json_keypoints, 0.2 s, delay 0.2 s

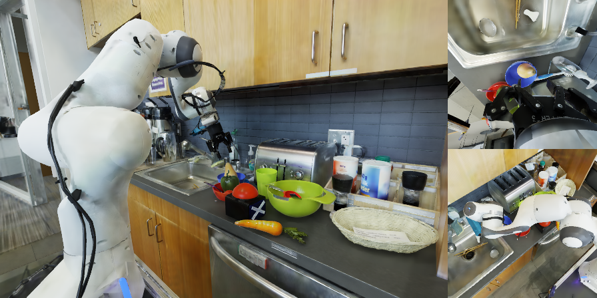R 675 276 145, 17 -31 -94, 96 -15 22, 71. Camera -118 -438 382, 73 66 -19, 67 -74 -4
{"arm": {"points": [654.7, 313.4, 257.5, 631.0, 282.6, 135.3, 718.2, 269.4, 155.2]}}

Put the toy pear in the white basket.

{"arm": {"points": [684.6, 306.7, 197.0, 638.4, 276.3, 81.4, 726.7, 259.4, 85.6]}}
